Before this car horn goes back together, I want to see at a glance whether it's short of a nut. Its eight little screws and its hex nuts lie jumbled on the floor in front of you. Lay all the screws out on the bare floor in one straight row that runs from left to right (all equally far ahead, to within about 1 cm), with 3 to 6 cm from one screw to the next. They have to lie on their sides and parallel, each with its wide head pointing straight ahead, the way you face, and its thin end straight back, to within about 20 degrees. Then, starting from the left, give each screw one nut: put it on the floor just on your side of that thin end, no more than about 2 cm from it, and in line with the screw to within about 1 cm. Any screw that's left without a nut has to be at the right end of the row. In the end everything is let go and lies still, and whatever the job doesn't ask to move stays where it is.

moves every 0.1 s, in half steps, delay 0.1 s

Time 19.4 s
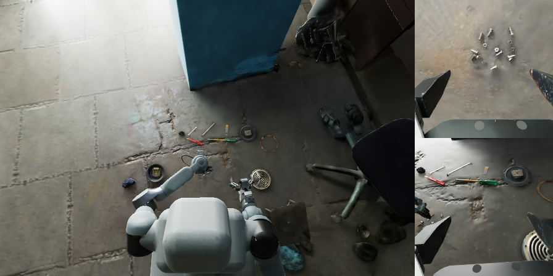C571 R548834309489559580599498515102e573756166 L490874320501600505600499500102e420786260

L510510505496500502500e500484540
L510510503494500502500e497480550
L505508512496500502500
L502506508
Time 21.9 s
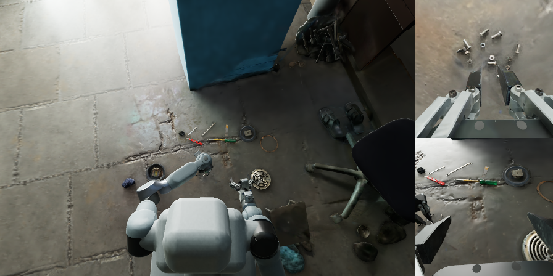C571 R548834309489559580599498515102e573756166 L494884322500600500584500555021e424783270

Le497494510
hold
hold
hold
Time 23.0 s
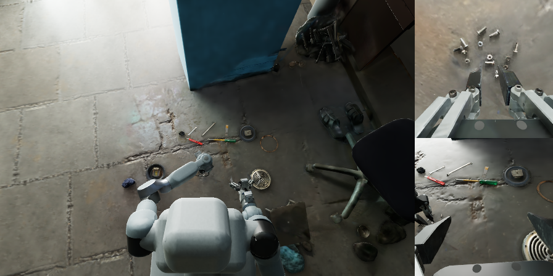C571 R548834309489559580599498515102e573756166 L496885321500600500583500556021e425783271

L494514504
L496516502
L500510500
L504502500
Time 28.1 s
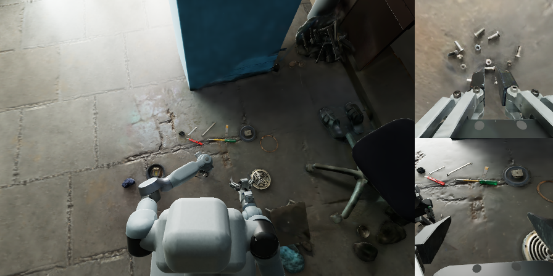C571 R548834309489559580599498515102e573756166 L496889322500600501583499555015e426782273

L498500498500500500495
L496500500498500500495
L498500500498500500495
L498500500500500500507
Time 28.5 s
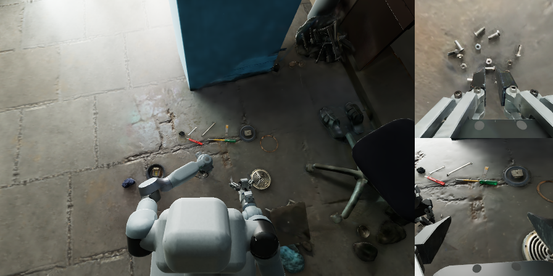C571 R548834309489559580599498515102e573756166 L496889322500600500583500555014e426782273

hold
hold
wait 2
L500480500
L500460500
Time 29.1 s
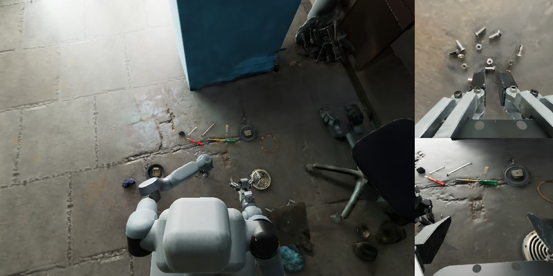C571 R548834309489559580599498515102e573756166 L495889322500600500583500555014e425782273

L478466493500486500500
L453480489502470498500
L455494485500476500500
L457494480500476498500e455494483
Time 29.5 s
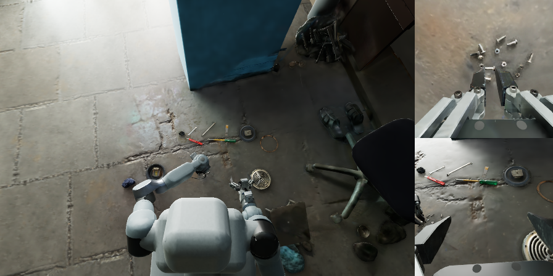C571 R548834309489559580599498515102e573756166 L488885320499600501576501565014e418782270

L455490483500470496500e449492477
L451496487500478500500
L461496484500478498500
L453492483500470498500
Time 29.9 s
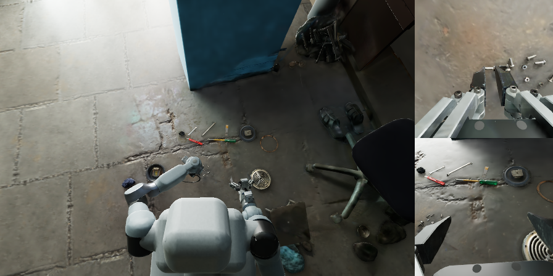C571 R548834309489559580599498515102e573756166 L478884316499600500563501577014e409781265

L453496487500476500500
L461496486500476498500
L453496483502470498500
L453500487500476500500
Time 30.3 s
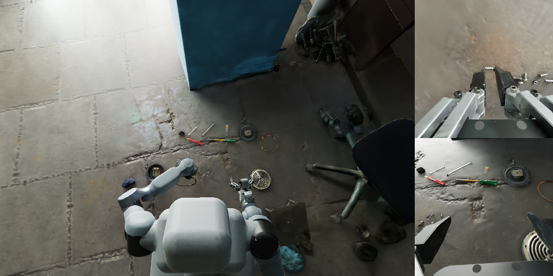C571 R548834309489559580599498515102e573756166 L468884313499600500547500588014e403780259

L459500484500476498500
L451498485502470498500e464490462
L451502485500478500500e470490470
L457502484500478498500
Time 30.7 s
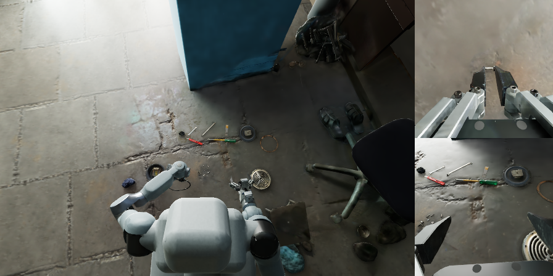C571 R548834309489559580599498515102e573756166 L457885310499600500530501595014e396778251

L455500487502470498500
L451504485500476500500
L467502490500482498500
L471500492500482498500e500506460
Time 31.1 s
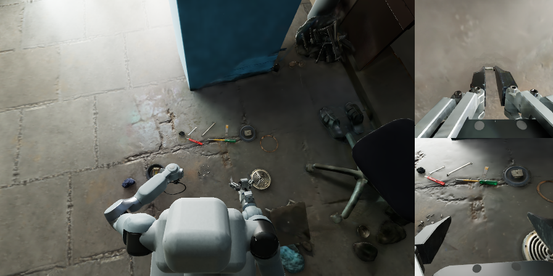C571 R548834309489559580599498515102e573756166 L448885306499600500514500599014e391777244

L469500492500482500500e504508458
L481502491500486498500
L486500497502490498500
L486500499502490500500
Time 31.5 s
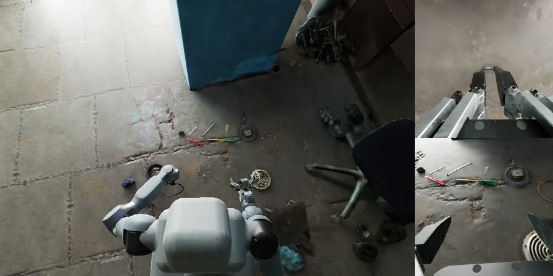C571 R548834309489559580599498515102e573756166 L442886304499600500503500600014e391778238

L492504500e515512479
L502510502e523516483
L508514500
L502514500
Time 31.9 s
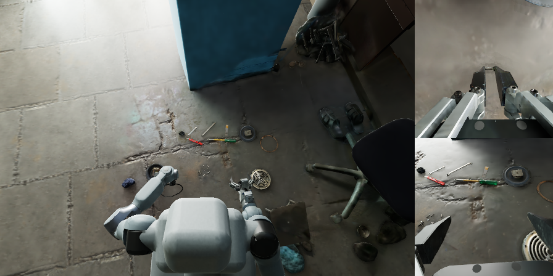C571 R548834309489559580599498515102e573756166 L441888304499600500500500600014e393779235

L502506504
hold
L502498504
L502498504
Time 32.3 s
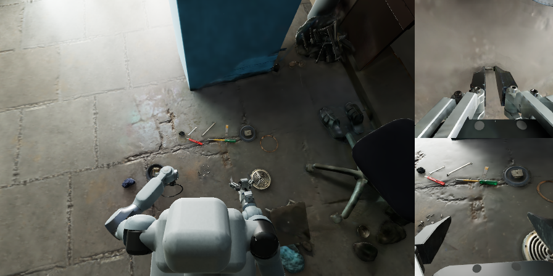C571 R548834309489559580599498515102e573756166 L441889304499600500499500600014e394780234

L502498504e508506496
L502498502e508506496
L504500500
hold
hold
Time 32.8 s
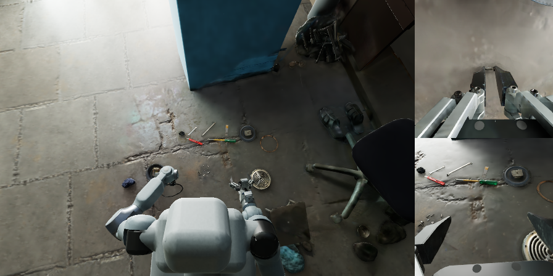C571 R548834309489559580599498515102e573756166 L441889304499600500499500600014e394780234

hold
hold
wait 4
L500498498500500500514
L500498498500500500507
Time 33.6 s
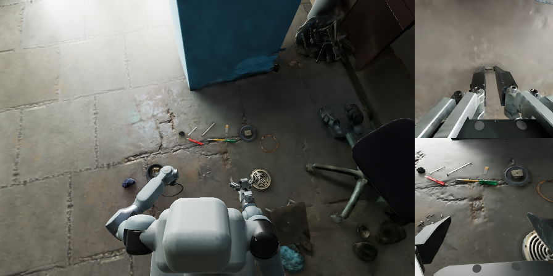C571 R548834309489559580599498515102e573756166 L441889304499600500499500600015e394780234

hold
hold
hold
hold
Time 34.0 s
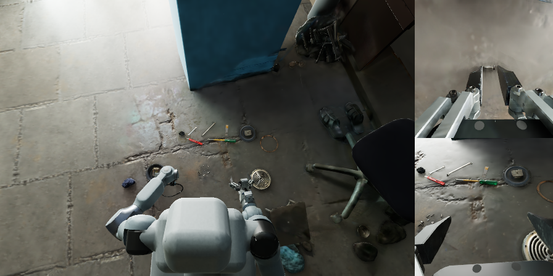C571 R548834309489559580599498515102e573756166 L441889304500600500500500600021e394780234

hold
L498484500
L498470500
L500478504
L504492504
hold
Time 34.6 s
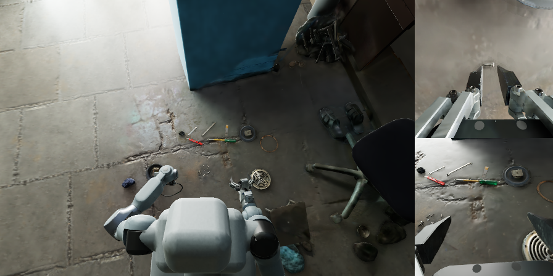C571 R548834309489559580599498515102e573756166 L441885304499600500499500600021e392779234

hold
L502500500500530500500
L502500500500558500500
L498498502500568500500
L500498502500568500500
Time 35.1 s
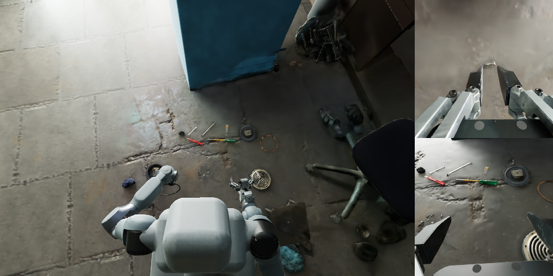C571 R548834309489559580599498515102e573756166 L441885304500600500526500597021e390777237

L529498510500550500500
L559496519500534500500
L571494520500528500500
L567494520500528500500
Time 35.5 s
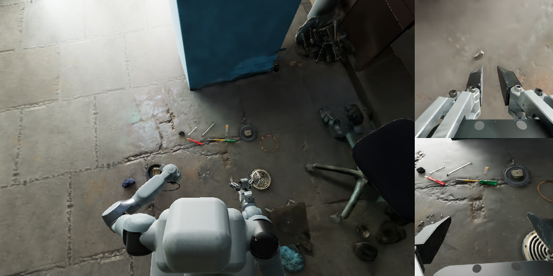C571 R548834309489559580599498515102e573756166 L448884306500600500556500583021e391776244

L569496520500528500500
L567496520500526500500
L565498518500526500500
L565498520500528500500
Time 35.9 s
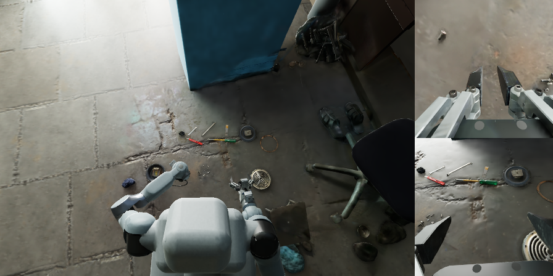C571 R548834309489559580599498515102e573756166 L461884309500600500571500570021e398780252

L565498520500528500500
L565500520500528500500
L567502520500528500500
L563502520500526500500
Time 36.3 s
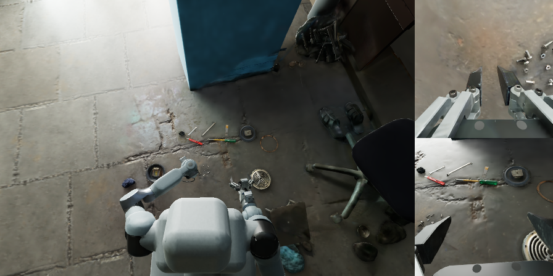C571 R548834309489559580599498515102e573756166 L475883313500600500584500555021e407782259

L563504520500526500500
L561506521500526502500
L559506519500524500500
L535504512502516500500
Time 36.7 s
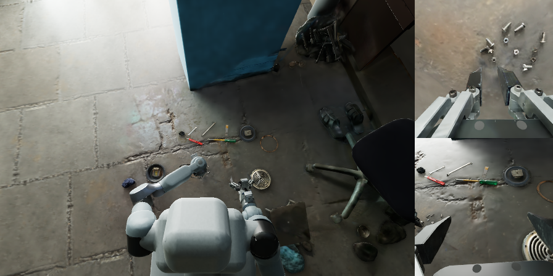C571 R548834309489559580599498515102e573756166 L488884316500600500592500538021e416783267

L525504511502512502500
L531504508500514502500e522488537
L535502512500514500500e522484541
L521502515500510500500
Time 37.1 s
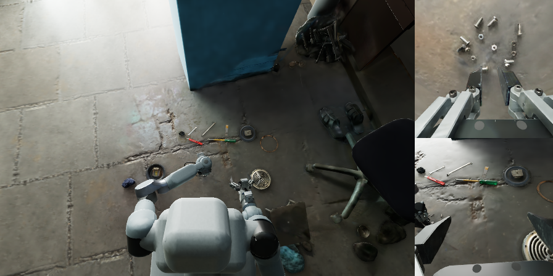C571 R548834309489559580599498515102e573756166 L495885318500600500596500529021e422782272

L516502507500508500500
L518502505500508500500
L516502505500506500500
L514502507500506500500e509488524
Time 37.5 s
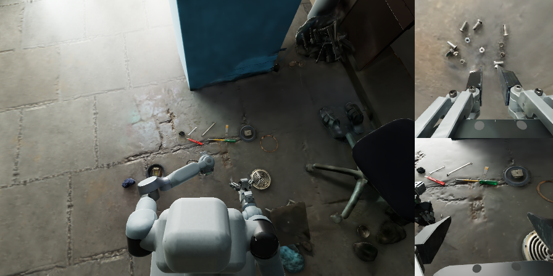C571 R548834309489559580599498515102e573756166 L498885319500600500597500523021e425781275

L514500507500506500500e507486526
L512500507502506500500
L508500504
hold
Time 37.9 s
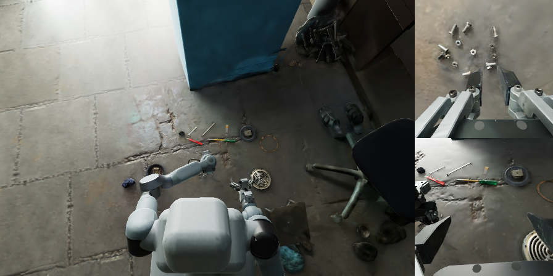C571 R548834309489559580599498515102e573756166 L501885320500600501598500520021e426779278

hold
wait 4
L500506500
L500512498
L498516498
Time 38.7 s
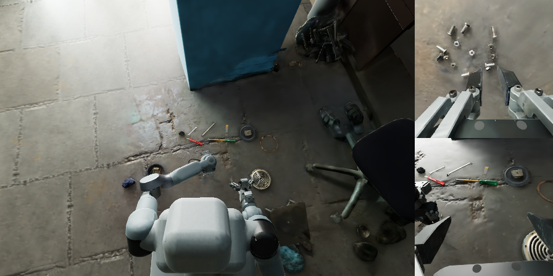C571 R548834309489559580599498515102e573756166 L501886321500600501598499520021e427779279

L500516496
L500518494
L500514494e505494510
L498508494e501494510
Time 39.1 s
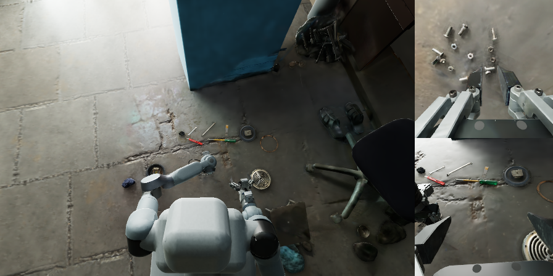C571 R548834309489559580599498515102e573756166 L502889320500600501598499520021e428779279

L496500502
L496500500
L496500500
hold
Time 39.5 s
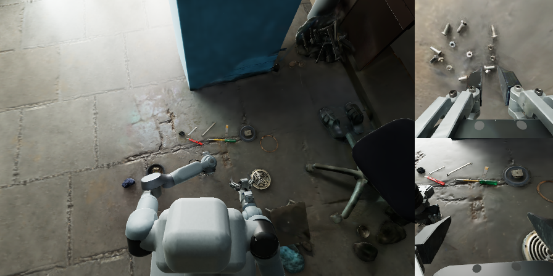C571 R548834309489559580599498515102e573756166 L502889320500600501598500519021e428779280

hold
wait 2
L500502500500500500495
L500502500500500500495
L500502500500500500494
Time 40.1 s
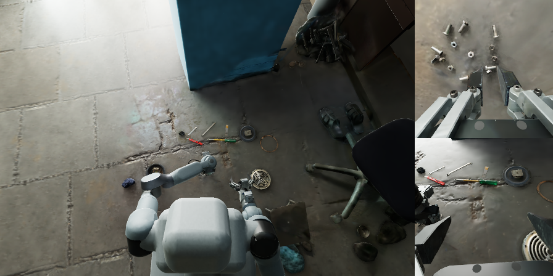C571 R548834309489559580599498515102e573756166 L501889320500600501598500520018e428779280

L500500500500500500494
L500500500500500500494
L500500500500500500495
L500500500500500500495
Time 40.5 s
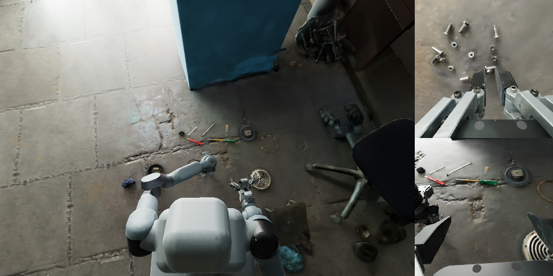C571 R548834309489559580599498515102e573756166 L501889320500600501598500520014e427778280

L500482500500500500495
L500462500500500500507
L476466493500512500500
L449482487500524498500
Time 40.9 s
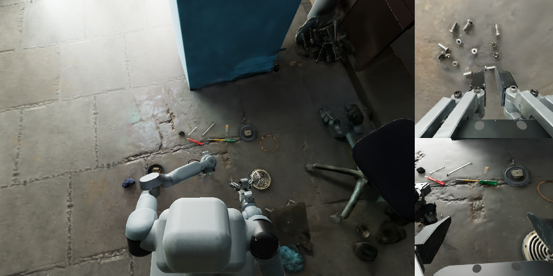C571 R548834309489559580599498515102e573756166 L500885319500600500598500518014e425778280

L433494480500526500500
L435494480500526500500
L441494477500530500500
L437496480502528500500
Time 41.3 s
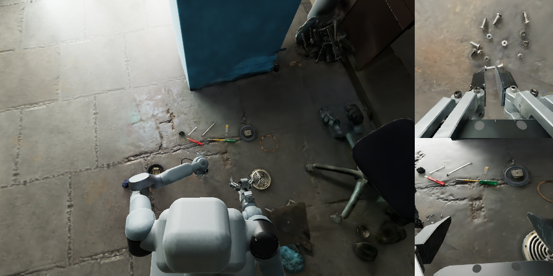C571 R548834309489559580599498515102e573756166 L487884316500600500600500500014e412774279

L439498477500526500500
L437498476500528500500e440460507
L439498479500528500500e445454513
L433500480500528500500
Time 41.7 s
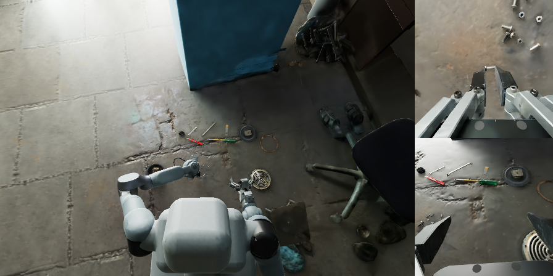C571 R548834309489559580599498515102e573756166 L474884311500600500598500480014e400768278

L435504478500528500500
L433506476500526502500
L445504479500524500500e465452518
L455504483500520500500e474450528
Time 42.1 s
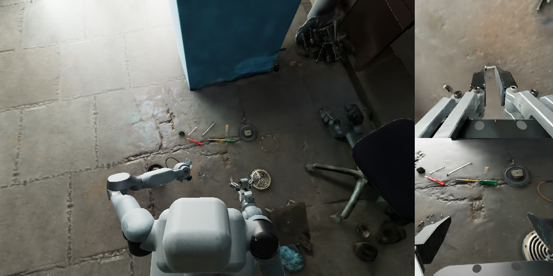C571 R548834309489559580599498515102e573756166 L461885307500600500593500462014e391761278

L458502492500516502500
L467502490500514500500
L473502491500512500500
L479502491500508500500e497468526
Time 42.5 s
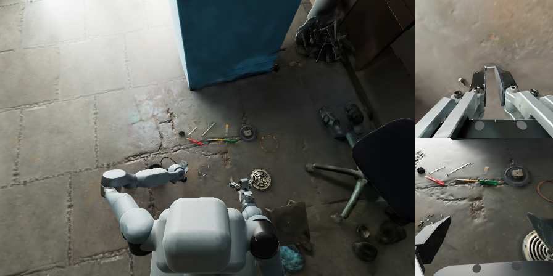C571 R548834309489559580599498515102e573756166 L453886305500600501588500452014e387754281

L486502495500506500500e504466536
L490498501500544502500
L498500498500580500500
L500498498500592500500
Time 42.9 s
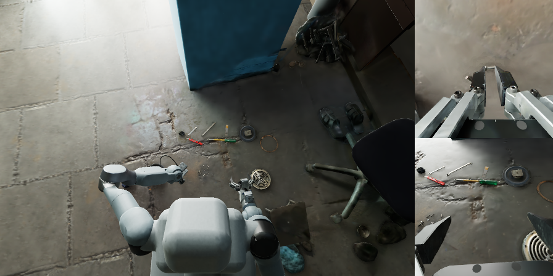C571 R548834309489559580599498515102e573756166 L451886304501600501574500433014e388747288

L494498496500592502500e548442575
L496498498500594502500e565436582
L492498502500596504500
L488506501500554504500
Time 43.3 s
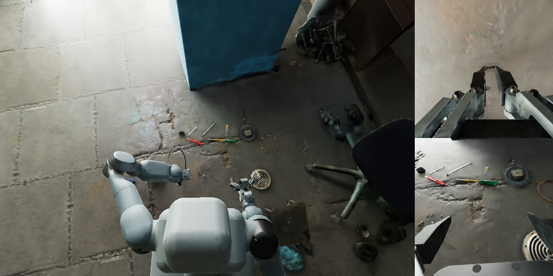C571 R548834309489559580599498515102e573756166 L452886304502600500515500401014e397738301

L490512503500514502500
L494516500e525498515
L500516498e531498518
L498508502
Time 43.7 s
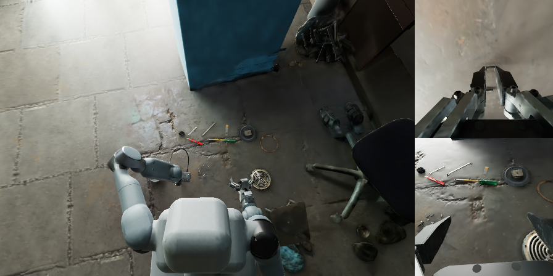C571 R548834309489559580599498515102e573756166 L451888303501600500501500400014e403735306

L494502504
hold
hold
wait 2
L500500500500500500514
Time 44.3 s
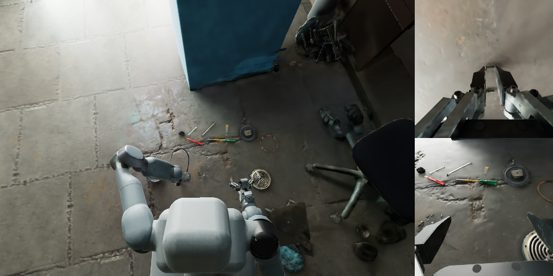C571 R548834309489559580599498515102e573756166 L451889304501600500500500400014e405735307

L500498500500500500507
hold
Le510494507
Le512494507
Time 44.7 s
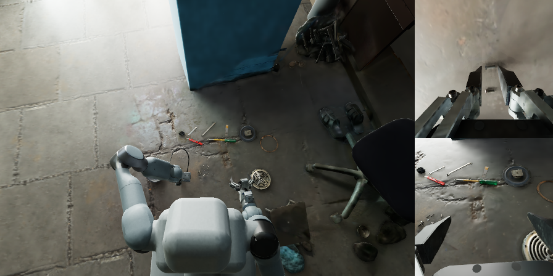C571 R548834309489559580599498515102e573756166 L451889304501600500500500400021e405734307

hold
hold
hold
L500486500
L500470500
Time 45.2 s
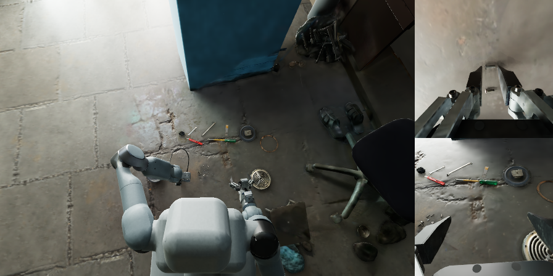C571 R548834309489559580599498515102e573756166 L451888304501600500500500400021e406733308

L500478500
L500492498e508488508
Le510494507
hold
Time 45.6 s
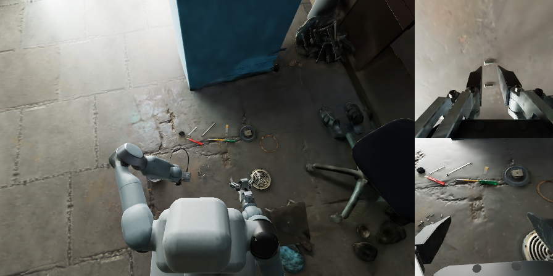C571 R548834309489559580599498515102e573756166 L451885304501600500500500400021e406731309

hold
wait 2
L500500502500524500495
L500500502500550500495
L498500502500558502494
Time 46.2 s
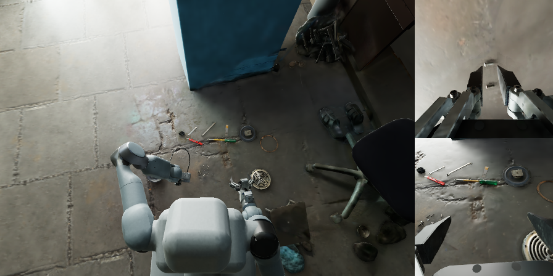C571 R548834309489559580599498515102e573756166 L451885304501600500488500401018e409729310

L494500500500558502495
L519498515500544502500
L544494530500530502500
L565492542502528500500e537502508
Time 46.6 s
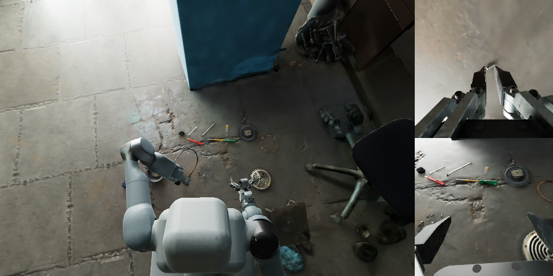C571 R548834309489559580599498515102e573756166 L454885305500600499454499411013e420726315

L538496530502516500500e504508500
L540498528500512498500
L550500527498520500500
L568498540502528500500
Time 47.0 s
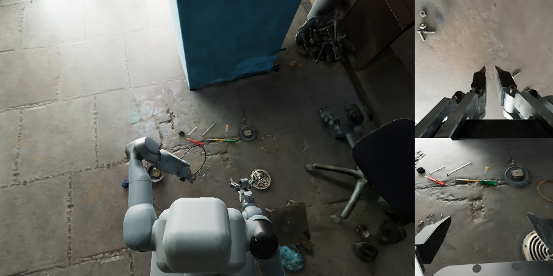C571 R548834309489559580599498515102e573756166 L463884311501600499442499419013e425726316

L540498530502516500500e502516496
L536498530502516500500e490524493
L548502529500518500500
L574500536500526498500
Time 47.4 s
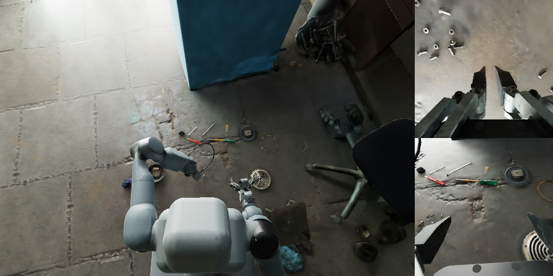C571 R548834309489559580599498515102e573756166 L473883317500600500430500429013e430728316

L542502526500516500500e508522496
L534504528500514502500e495532490
L550508527500518500500
L570504536502522498500
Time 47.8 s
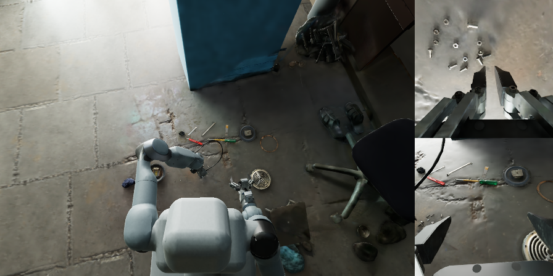C571 R548834309489559580599498515102e573756166 L483884322500600499420499440013e434732316

L542504526500514500500e512526491
L527506522500512500500e495534488
L529506516498510498500
L533504516500510500500
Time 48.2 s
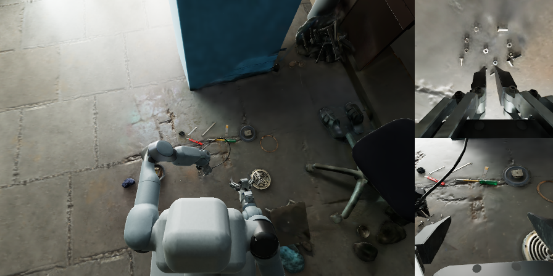C571 R548834309489559580599498515102e573756166 L492884327500600499413500450013e439736314

L525504517502508500500e503526490
L519504511500508500500e489532487
L514504505498504500500
L516502507500504500500
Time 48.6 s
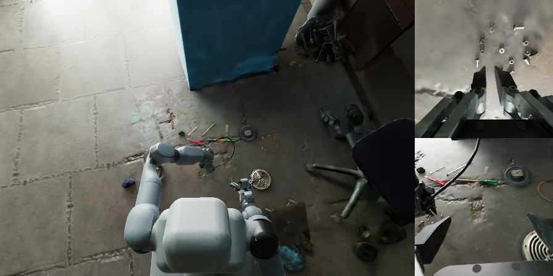C571 R548834309489559580599498515102e573756166 L496885330500600500410500456013e440740313

L514504507500504500500e495522490
L512504505500504500500e489528487
L512504503498502498500
L508502502
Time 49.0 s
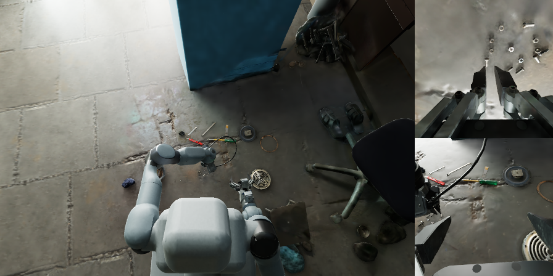C571 R548834309489559580599498515102e573756166 L499885332500600500409500460013e440744311

hold
hold
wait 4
L498504504
L498508506
